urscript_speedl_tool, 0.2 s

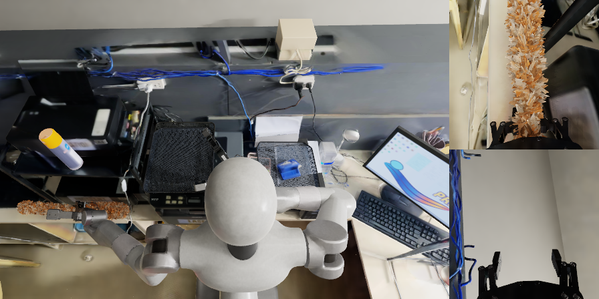R -73 694 509, -57 -57 59, 7 -75 -66, 69. L -747 1216 440, -72 60 33, 5 -44 90, 26. Camera 1277, -2 84 54, 100 2 0

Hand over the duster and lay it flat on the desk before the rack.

speedl(in_tool([0.000, 0.000, 0.000, 0.00, 0.00, 0.00]), a=5) # right
rq_move(2) # right
speedl(in_tool([-0.055, -0.044, 0.064, -0.01, 0.02, 0.02]), a=5) # left
rq_move(255) # left
